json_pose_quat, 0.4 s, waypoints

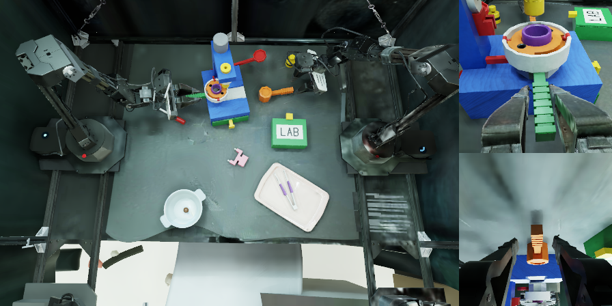R 218 -220 43, -11 58 -81, -99 -17 2, 42. L 153 121 85, 19 -95 -24, -98 -19 0, 16. Camera -300 20 983, 27 -1 -96, 1 -100 1
{"right": {"position": [0.218, -0.220, 0.043], "rotation": [0.193, -0.724, 0.616, 0.243], "gripper": 0.042}, "left": {"position": [0.153, 0.121, 0.085], "rotation": [0.391, 0.609, -0.501, 0.476], "gripper": 0.016}}

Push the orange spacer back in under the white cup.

{"right": {"position": [0.213, -0.203, 0.026], "rotation": [0.192, -0.729, 0.611, 0.243], "gripper": 0.041}, "left": {"position": [0.157, 0.101, 0.085], "rotation": [0.390, 0.610, -0.501, 0.474], "gripper": 0.000}}
